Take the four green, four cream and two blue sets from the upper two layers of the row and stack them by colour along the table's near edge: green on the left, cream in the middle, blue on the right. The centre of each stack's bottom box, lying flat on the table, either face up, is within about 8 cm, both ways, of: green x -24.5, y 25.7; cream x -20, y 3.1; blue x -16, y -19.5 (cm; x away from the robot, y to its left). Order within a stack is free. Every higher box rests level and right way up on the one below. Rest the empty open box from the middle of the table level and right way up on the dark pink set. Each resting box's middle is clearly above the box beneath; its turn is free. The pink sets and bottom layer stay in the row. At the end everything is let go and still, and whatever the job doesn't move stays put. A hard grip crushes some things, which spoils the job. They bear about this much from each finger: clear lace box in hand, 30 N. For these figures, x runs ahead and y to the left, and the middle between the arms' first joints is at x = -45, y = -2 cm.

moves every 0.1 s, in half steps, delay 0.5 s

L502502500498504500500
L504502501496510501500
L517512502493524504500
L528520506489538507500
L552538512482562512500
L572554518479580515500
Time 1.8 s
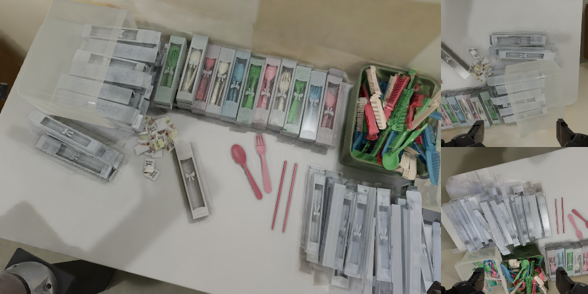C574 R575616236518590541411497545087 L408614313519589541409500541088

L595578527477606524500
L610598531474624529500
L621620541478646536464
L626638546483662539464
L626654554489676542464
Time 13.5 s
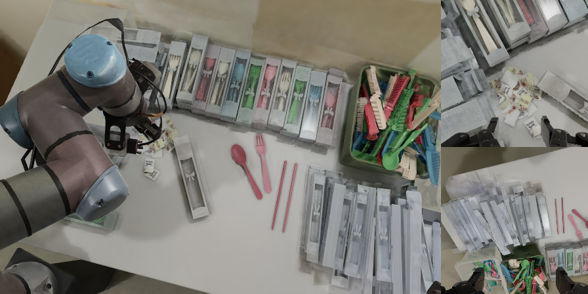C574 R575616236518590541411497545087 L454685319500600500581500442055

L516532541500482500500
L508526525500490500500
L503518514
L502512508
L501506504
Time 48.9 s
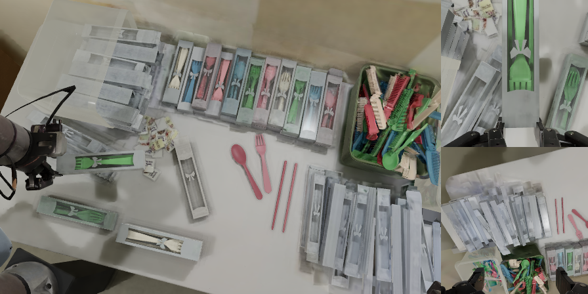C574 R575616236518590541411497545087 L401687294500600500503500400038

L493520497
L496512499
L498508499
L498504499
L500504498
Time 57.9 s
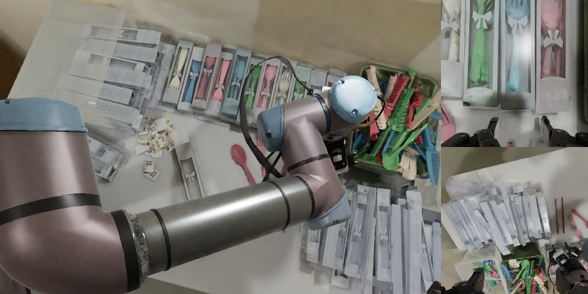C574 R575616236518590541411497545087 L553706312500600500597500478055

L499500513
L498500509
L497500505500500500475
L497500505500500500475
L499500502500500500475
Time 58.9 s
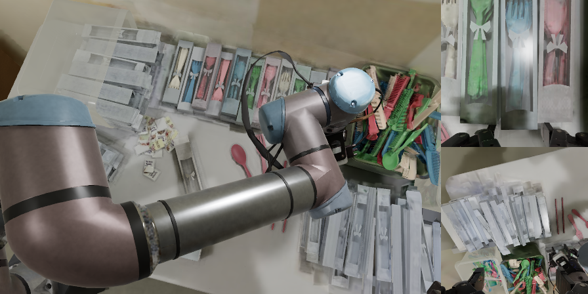C574 R575616236518590541411497545087 L553708317500600500597500478048

L465414449500506500490
L444426421500512500490
L413450385500530500490
L390468357500548500490
L372480333500574500490
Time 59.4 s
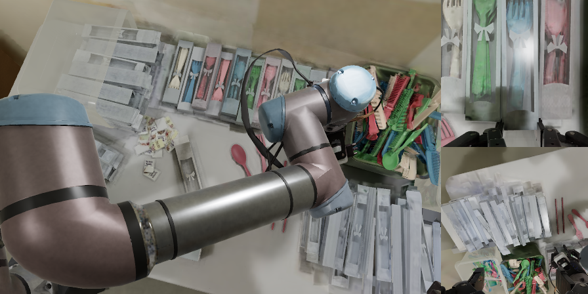C574 R575616236518590541411497545087 L553705317500600500597500478039

L359490320500596500490
L351494311500618498490
L346496308500634498490
L345498305500644498490
L343500305500650498490
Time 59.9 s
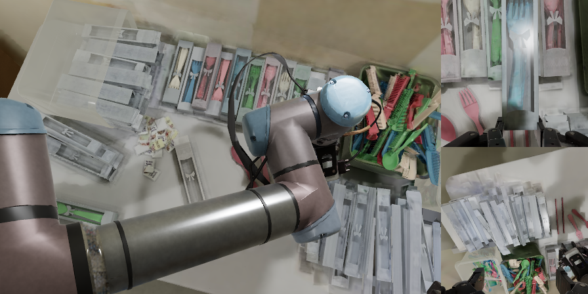C574 R575616236518590541411497545087 L543695304499600500595500467039

L349504312500646500490
L355510321500638500490
L376516349500618500490
L398522374500600500490
L428524412500572498490
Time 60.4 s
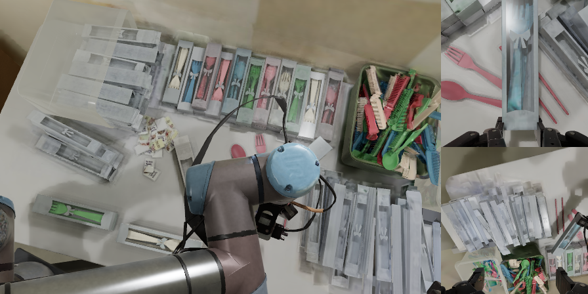C574 R575616236518590541411497545087 L521694276499600500559500419039

L453524441500550498490
L473520465500530498490
L487516480500518500490
L493510489500510500490
L498504492
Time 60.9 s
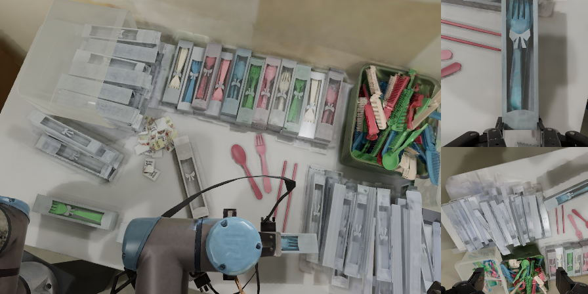C574 R575616236518590541411497545087 L501696251499600500495500400039

L499502496
hold
hold
hold
hold
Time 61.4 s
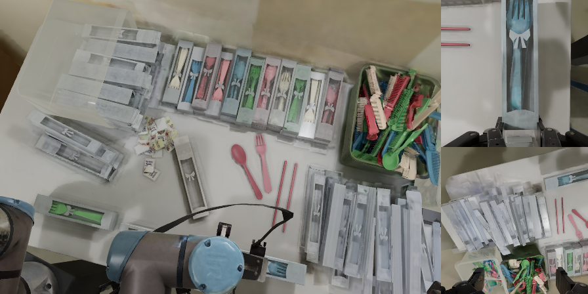C574 R575616236518590541411497545087 L496699246500600500478500402039

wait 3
L499508494
L495514489
L494534483
L491552480
L492566483
L495574487
L496564493
L499552496
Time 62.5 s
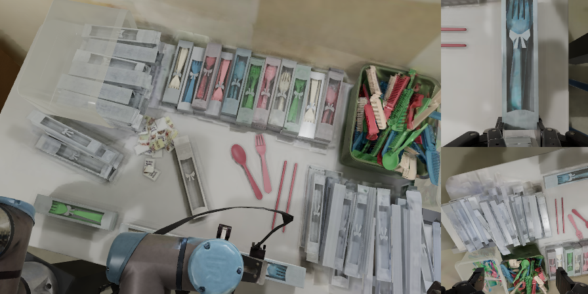C574 R575616236518590541411497545087 L496700245500600500477500403039

L500534498
L500520500
L500510500
L500504500
hold
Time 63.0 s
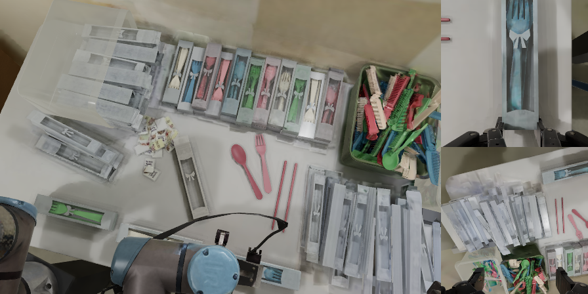C574 R575616236518590541411497545087 L495709243500600500477500403039

hold
hold
L498486500500500500516
L498472500500500500516
L501438506500496500516
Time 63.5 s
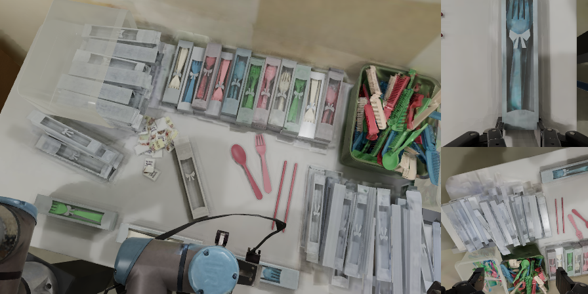C574 R575616236518590541411497545087 L495712243500600500477500403039

L507408511500492498516
L523398536500478498509
L537396561500466498500
L563420602500446500500
L584444636500428500500
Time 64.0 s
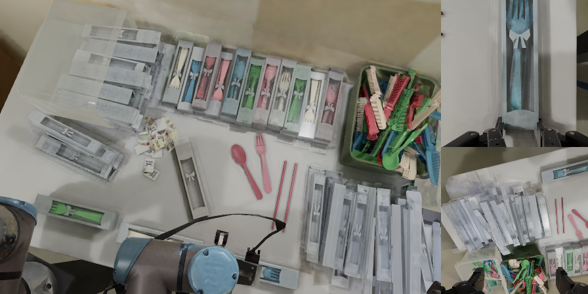C574 R575616236518590541411497545087 L495711243499600500477500403043

L601466667500410500500
L613484689500394500500
L620492704500382500500
L624496711500374500500
L625498715500370500500
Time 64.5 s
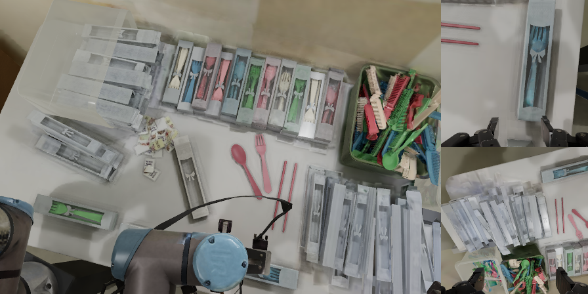C574 R575616236518590541411497545087 L499698249500600500491500400055

L625500717500370500500
L623502714500378500500
L619504708500386500500
L605508683500404500500
L589510658500418500500
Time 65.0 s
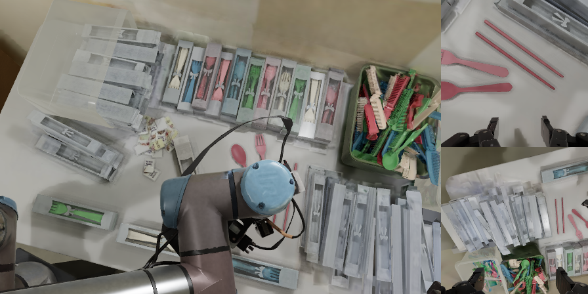C574 R575616236518590541411497545087 L516695276500600500544500410055

L565512616500438500500
L544514580500456500500
L524512550500472500500
L513510528500484500500
L506506515500492500500
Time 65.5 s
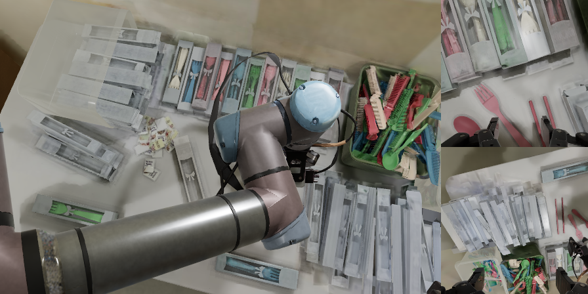C574 R575616236518590541411497545087 L535696307500600500588500453055

L502504510
L501502506
L499500504
hold
hold
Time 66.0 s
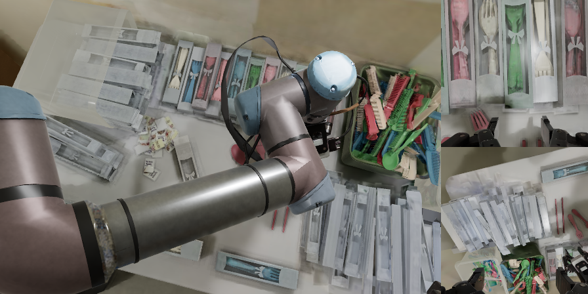C574 R575616236518590541411497545087 L542698318500600500596500473055

hold
hold
hold
hold
L502502500
